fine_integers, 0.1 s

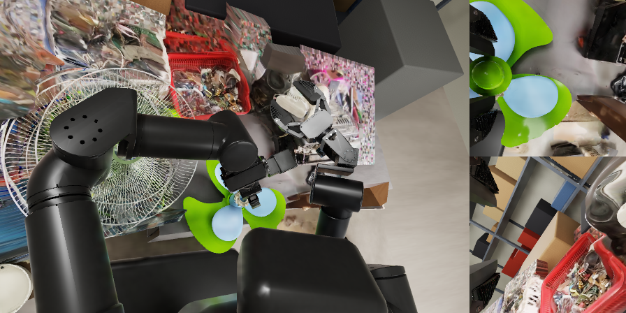R 529 -210 342, 87 44 -24, -50 70 -52, 68. L 296 -149 159, 2 -42 -91, -96 -27 10, 50. Camera 146 196 923, 29 -36 -88, -11 -93 35
52855,-20967,34240,-8919,15798,-660,6775,29555,-14943,15872,22353,-16475,3948,5017

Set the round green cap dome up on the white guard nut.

52854,-20968,34236,-8924,15802,-653,6820,27679,-15109,14957,21810,-18414,4532,4359
